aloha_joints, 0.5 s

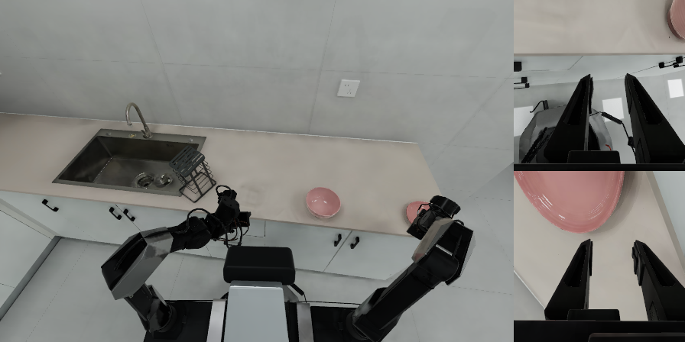R joints -38 114 -68 10 1 90, 335 -611 76, 44 -33 -83, -63 54 -55, 31. L joints -48 99 -60 1 11 -37, 312 63 169, 65 -42 -64, -20 -90 39, 26. Camera -97 -12 903, 64 4 -76, 4 -100 -2
[-0.843, 1.720, -1.048, 0.013, 0.193, -0.653, 0.28, -0.659, 1.988, -1.192, 0.182, 0.020, 1.564, 0.33]

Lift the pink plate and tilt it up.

[-0.845, 1.709, -1.568, 0.503, -0.018, -0.258, 0.28, -0.711, 1.987, -1.174, 0.138, -0.013, 1.569, 0.34]
